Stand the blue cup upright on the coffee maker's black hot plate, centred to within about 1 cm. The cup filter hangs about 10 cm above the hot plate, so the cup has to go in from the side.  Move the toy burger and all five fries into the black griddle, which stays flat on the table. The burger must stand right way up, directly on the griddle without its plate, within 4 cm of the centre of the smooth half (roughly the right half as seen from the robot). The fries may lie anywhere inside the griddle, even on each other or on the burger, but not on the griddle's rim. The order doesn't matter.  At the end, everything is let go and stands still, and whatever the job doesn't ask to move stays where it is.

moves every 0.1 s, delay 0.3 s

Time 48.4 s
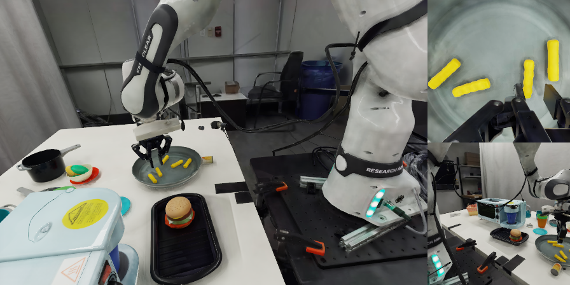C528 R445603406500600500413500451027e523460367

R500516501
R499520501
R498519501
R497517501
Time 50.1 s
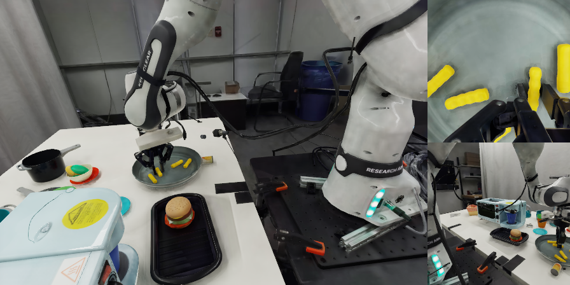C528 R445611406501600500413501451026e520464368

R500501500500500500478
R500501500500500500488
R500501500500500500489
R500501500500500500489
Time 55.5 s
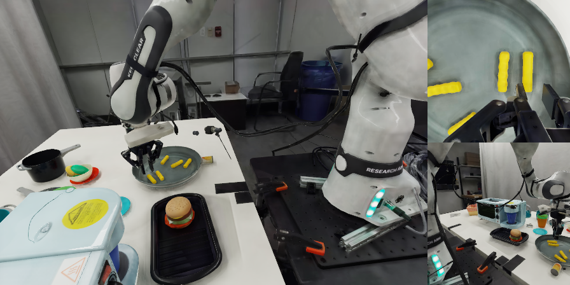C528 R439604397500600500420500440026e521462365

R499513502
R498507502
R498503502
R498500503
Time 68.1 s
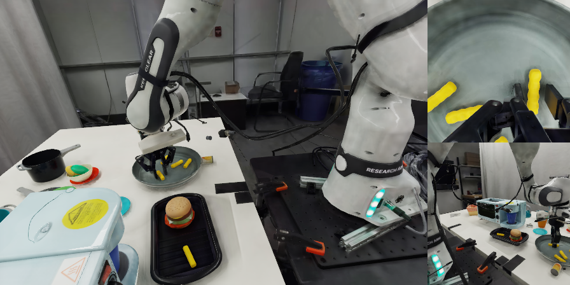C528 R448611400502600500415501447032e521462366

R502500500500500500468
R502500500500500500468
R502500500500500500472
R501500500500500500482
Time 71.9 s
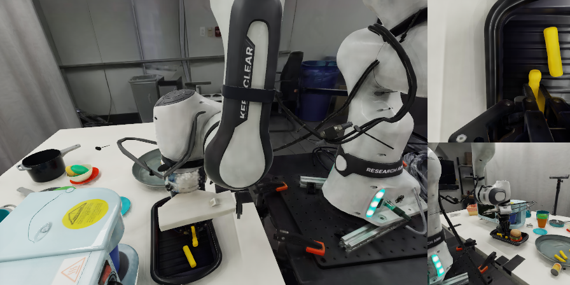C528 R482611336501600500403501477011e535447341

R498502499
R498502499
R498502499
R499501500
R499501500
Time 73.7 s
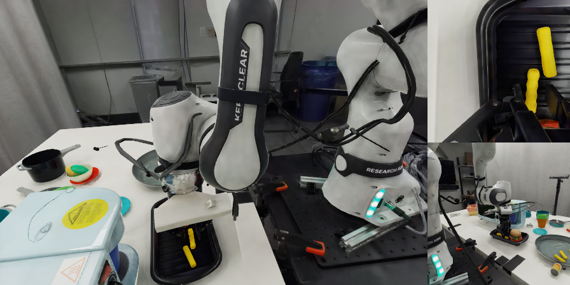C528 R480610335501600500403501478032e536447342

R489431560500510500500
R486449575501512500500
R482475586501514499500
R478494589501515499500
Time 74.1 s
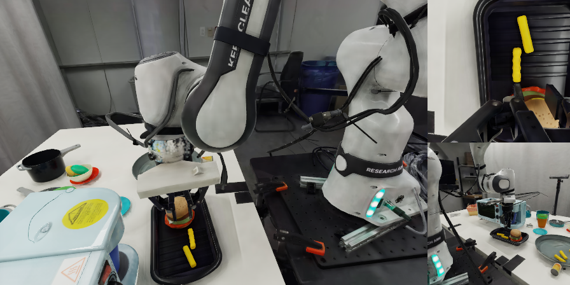C528 R476593340501600499402501482032e547439345

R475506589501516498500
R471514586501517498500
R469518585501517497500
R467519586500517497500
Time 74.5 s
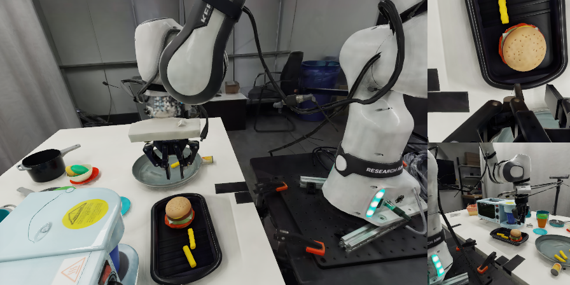C528 R470583364499600499400499497032e553437351

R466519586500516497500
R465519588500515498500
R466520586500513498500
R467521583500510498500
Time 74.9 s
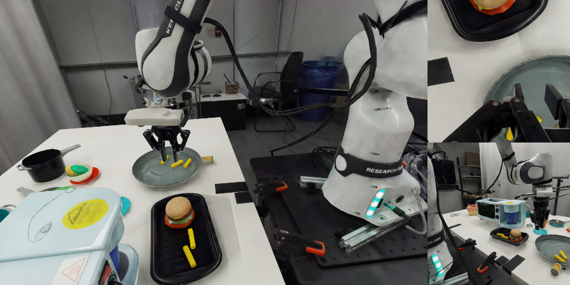C528 R462586388499600499401499515032e543442357

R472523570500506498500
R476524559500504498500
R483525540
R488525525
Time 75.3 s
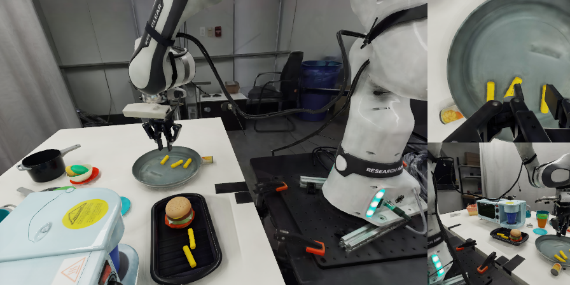C528 R453591412499600499404500528032e531451364

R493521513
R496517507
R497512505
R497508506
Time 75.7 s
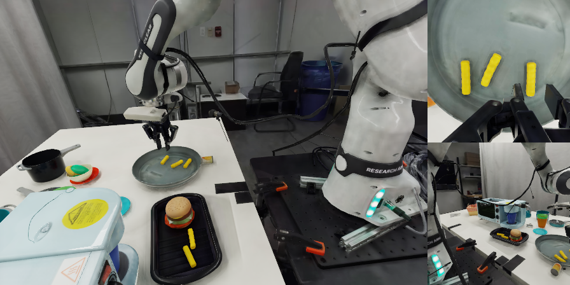C528 R448598423501600500405501531032e524460369

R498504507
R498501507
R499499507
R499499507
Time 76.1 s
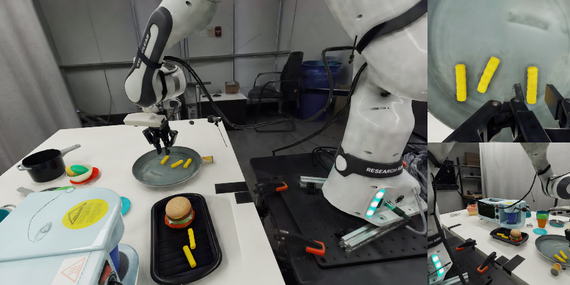C528 R448602423502600499405502530032e521463370

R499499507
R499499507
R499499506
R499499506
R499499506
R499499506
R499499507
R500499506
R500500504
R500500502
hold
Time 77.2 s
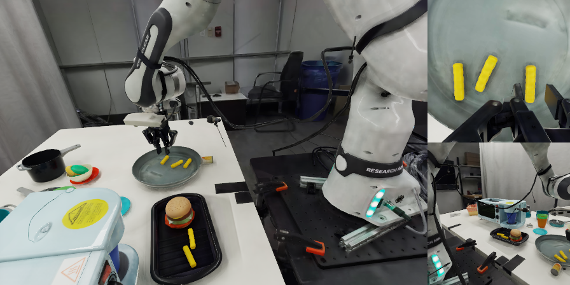C528 R447602424501600499405502531032e521463370

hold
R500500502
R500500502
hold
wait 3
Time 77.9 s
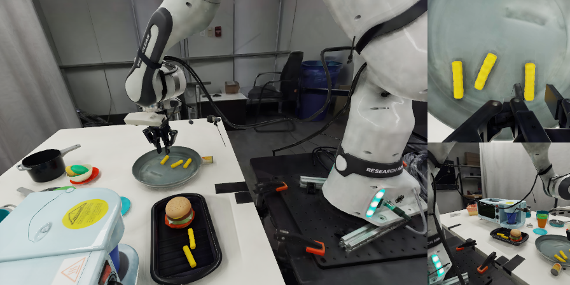C528 R447602425501600499405501531032e521463371

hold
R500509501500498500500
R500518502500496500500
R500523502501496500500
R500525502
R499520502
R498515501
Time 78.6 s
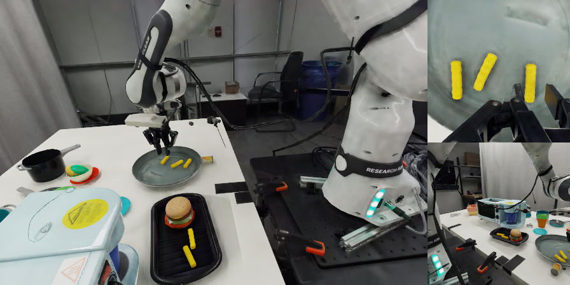C528 R448604425501600499404501529032e521465372

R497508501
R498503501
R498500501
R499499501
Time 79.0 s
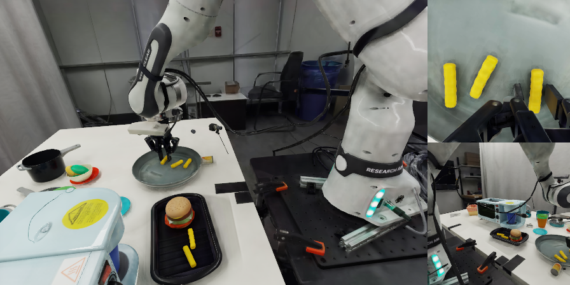C528 R448611425502600499404502527032e519468373

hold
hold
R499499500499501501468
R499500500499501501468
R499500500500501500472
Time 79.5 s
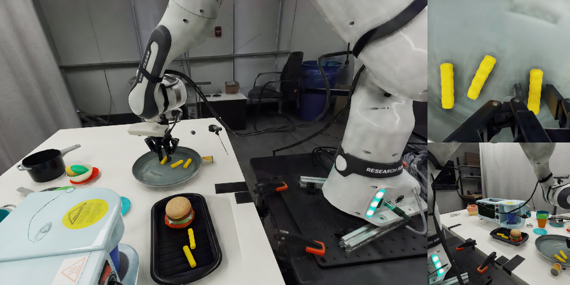C528 R448611425502600500404502527032e518469373

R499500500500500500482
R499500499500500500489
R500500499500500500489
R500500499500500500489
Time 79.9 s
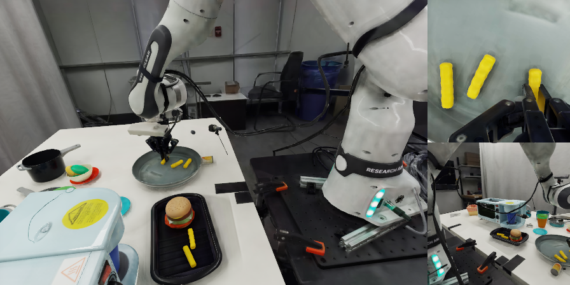C528 R448611426501600499404501527011e518469373

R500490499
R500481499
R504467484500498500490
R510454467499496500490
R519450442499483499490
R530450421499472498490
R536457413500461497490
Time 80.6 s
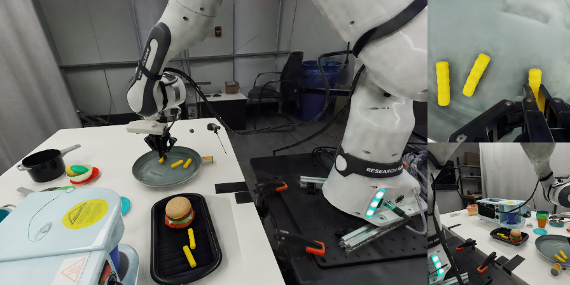C528 R445608425500600500404500527011e519467372

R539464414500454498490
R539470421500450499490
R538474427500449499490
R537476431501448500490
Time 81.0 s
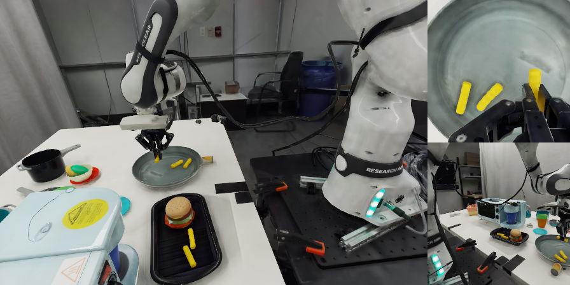C528 R447597406500600499400500498011e526456365

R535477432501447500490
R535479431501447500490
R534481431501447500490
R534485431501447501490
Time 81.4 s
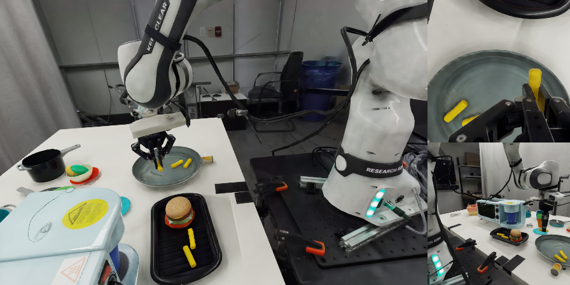C528 R453591384502600499414501449011e535447359

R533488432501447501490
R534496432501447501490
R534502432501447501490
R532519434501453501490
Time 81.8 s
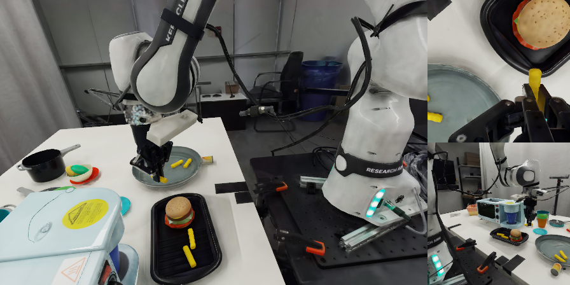C528 R458588363502600500453500411011e542442354

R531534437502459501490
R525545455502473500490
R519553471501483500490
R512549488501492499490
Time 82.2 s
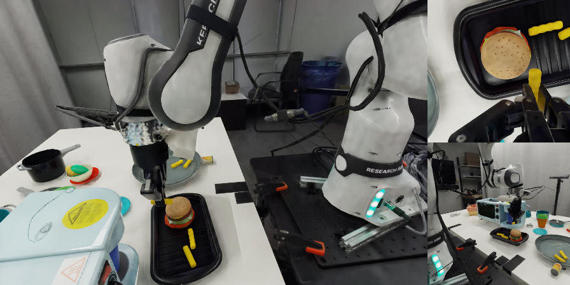C528 R464590341500600500503500400011e543441350

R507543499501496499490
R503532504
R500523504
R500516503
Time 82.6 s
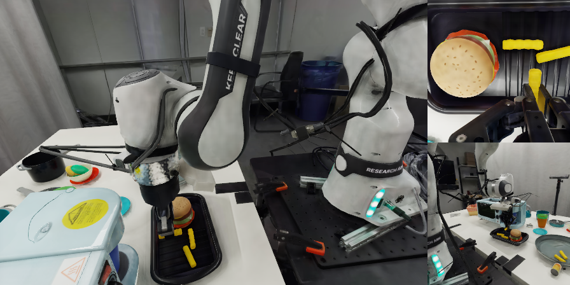C528 R470603330500600500522500403011e536446347

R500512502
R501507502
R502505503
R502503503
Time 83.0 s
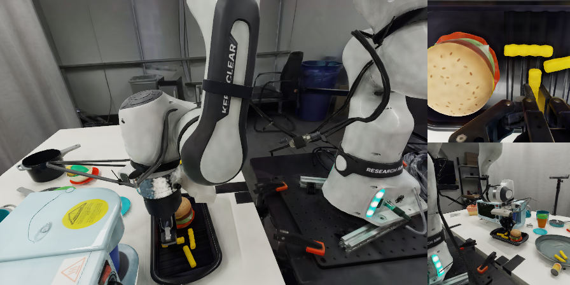C528 R470610331501600499523499403011e530450347

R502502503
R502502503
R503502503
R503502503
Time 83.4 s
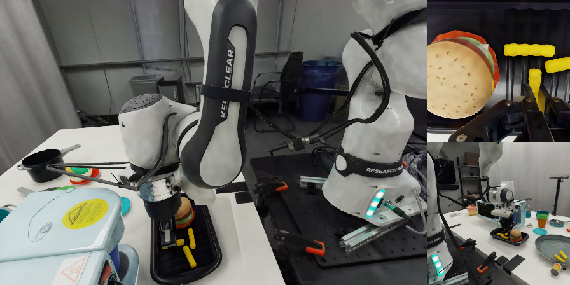C528 R469611331501600499524499403011e529451347

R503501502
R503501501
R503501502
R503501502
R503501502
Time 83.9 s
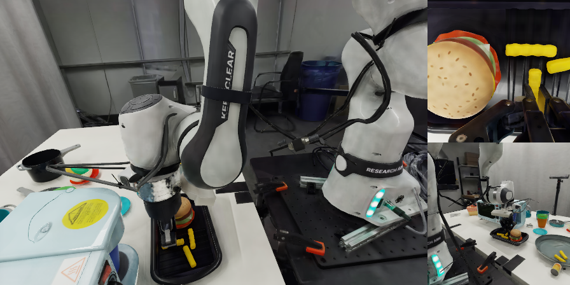C528 R469611331501600500524500403011e529451346

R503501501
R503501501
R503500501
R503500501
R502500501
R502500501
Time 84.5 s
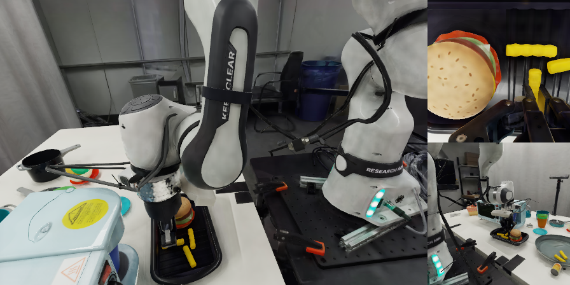C528 R469611331501600501524500403011e529451346

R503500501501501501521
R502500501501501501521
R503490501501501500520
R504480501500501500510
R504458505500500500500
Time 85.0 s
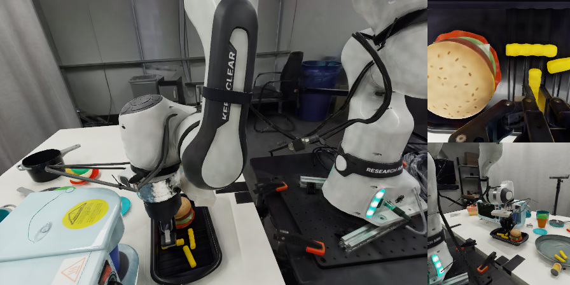C528 R469611331501600501523501403017e529451346

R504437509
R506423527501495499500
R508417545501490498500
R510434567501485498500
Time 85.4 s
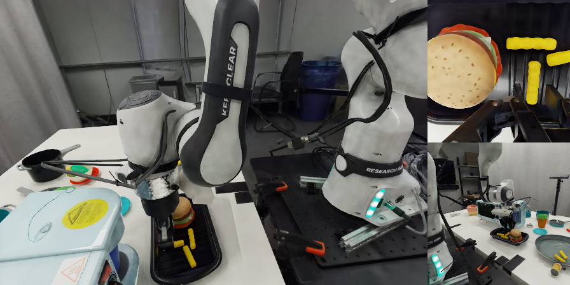C528 R467607331499600501523501403032e532449346

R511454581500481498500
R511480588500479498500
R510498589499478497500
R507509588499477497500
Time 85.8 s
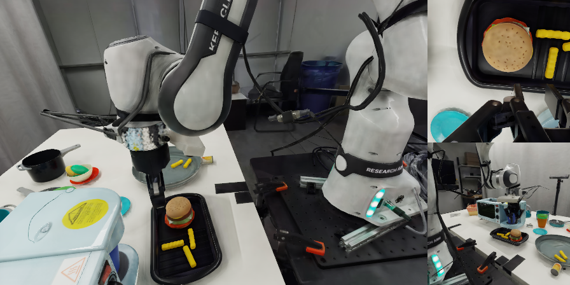C528 R463587344498600502532502405032e545440351

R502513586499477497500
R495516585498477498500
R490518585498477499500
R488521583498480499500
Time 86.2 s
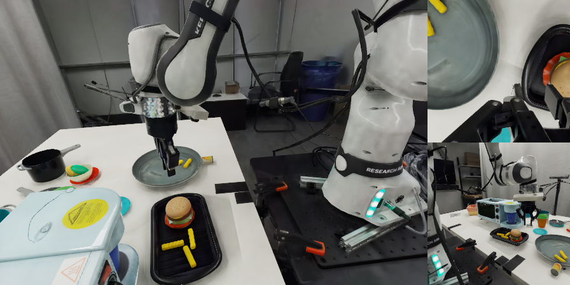C528 R465585372499600503552503415032e548439358

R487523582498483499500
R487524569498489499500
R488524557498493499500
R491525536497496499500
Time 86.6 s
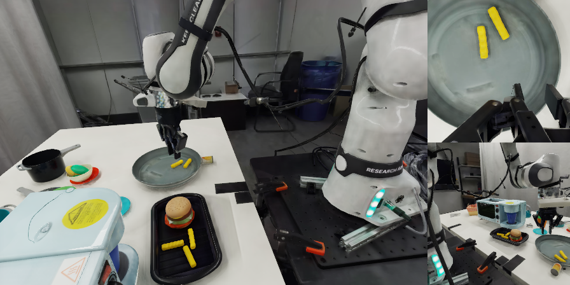C528 R464589399499600503569503427032e543443368

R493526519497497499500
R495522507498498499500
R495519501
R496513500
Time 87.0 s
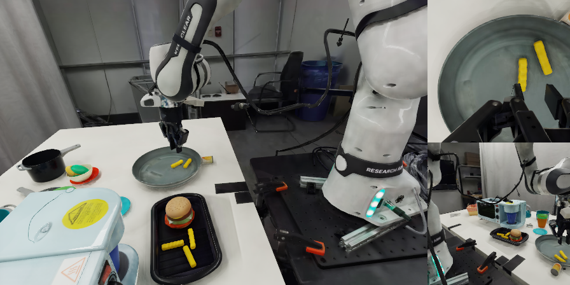C528 R462596417499600503573503432032e538450377

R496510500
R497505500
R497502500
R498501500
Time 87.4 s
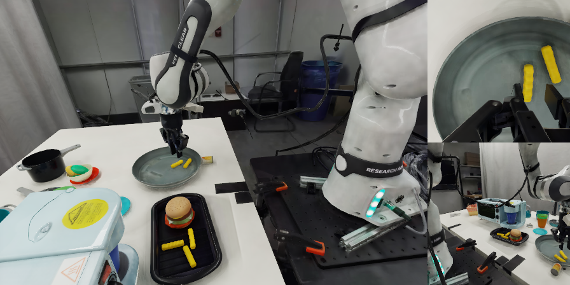C528 R461601418500600502574501433032e534454379

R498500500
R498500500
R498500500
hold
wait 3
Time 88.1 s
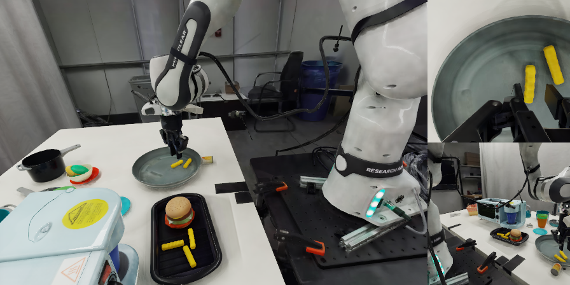C528 R461602418500600502574501433032e534455380

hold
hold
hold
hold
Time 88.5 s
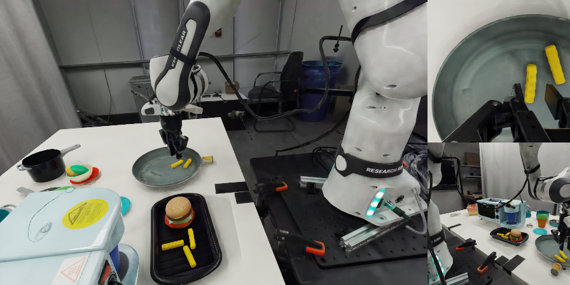C528 R460602418500600501575501433032e534455380

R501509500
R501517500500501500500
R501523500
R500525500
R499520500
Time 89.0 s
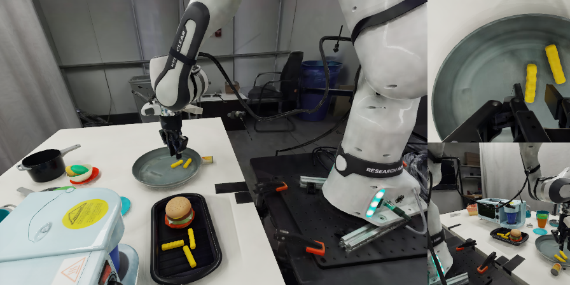C528 R460603418499600501574501433032e533455380

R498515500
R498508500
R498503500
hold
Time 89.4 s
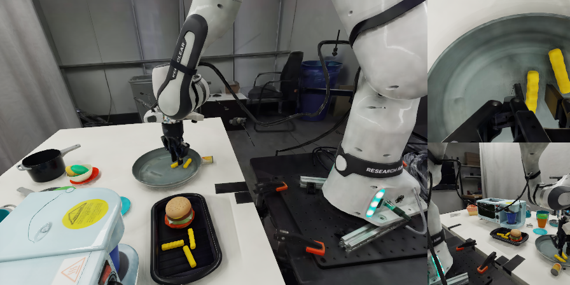C528 R461610417500600501574501433032e530459382

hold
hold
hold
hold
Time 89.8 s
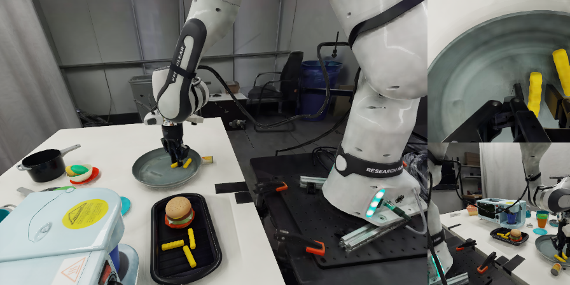C528 R460611418499600501574501433032e529460382

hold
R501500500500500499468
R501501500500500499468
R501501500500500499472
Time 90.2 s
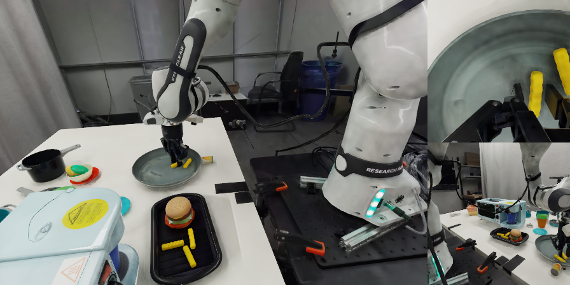C528 R460611418499600501574501433032e529460382

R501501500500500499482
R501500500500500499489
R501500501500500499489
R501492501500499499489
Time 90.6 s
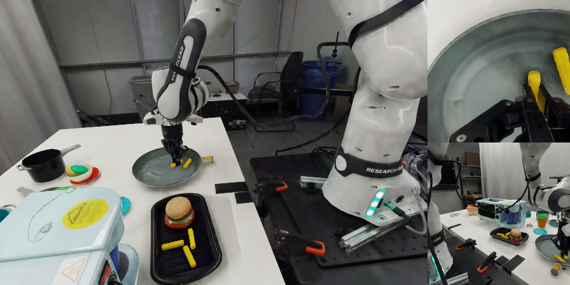C528 R460611417499600501574501432011e529460382

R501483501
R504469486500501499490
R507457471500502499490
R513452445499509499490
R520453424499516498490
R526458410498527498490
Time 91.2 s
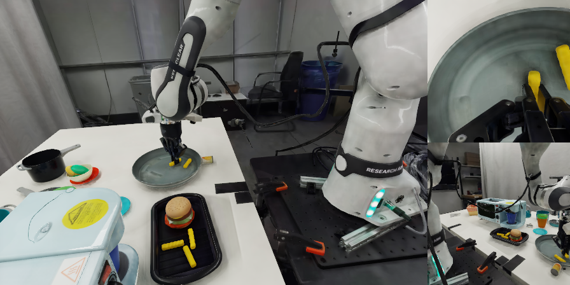C528 R459609417498600502573502432011e530458380

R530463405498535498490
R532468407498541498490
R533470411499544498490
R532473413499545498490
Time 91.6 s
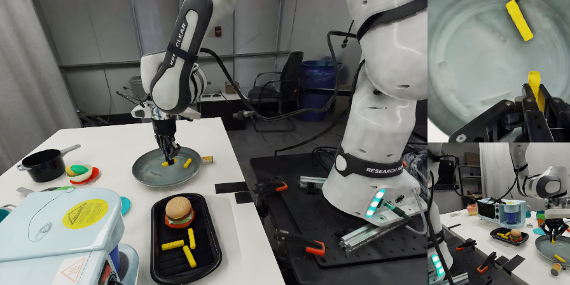C528 R458598398498600502560503420011e535450370

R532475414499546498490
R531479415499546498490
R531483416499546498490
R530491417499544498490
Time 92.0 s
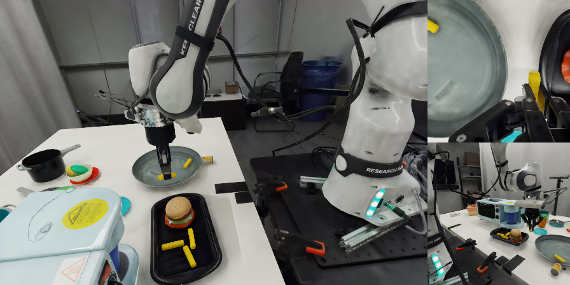C528 R462592370499600501520502402011e541443357

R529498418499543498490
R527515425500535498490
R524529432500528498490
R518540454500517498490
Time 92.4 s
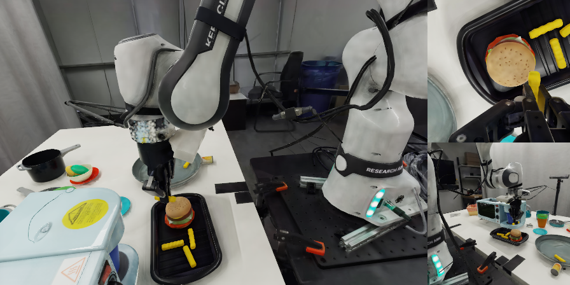C528 R467589343499600501475501403011e546439348

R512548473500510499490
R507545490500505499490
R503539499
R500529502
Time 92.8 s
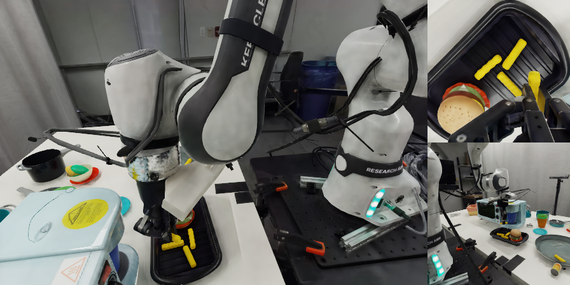C528 R472595322500600501450501414011e544441341

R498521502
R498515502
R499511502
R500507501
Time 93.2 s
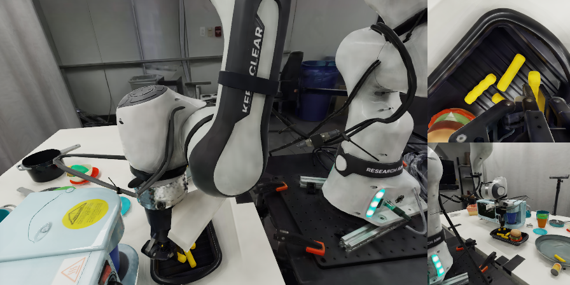C528 R474606320501600500447501415011e536447338

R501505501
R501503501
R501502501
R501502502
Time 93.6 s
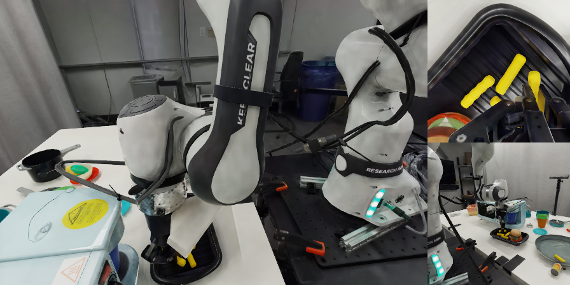C528 R473609320501600500446501416011e533449338

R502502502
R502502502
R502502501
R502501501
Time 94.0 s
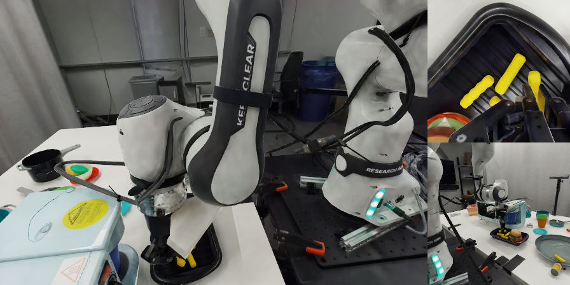C528 R473609320501600500447501415011e533449338

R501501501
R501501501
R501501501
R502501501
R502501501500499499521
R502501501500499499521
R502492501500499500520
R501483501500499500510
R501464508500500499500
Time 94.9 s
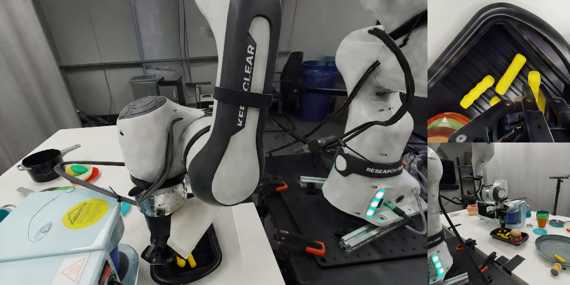C528 R473609320501600500447501415016e533449338

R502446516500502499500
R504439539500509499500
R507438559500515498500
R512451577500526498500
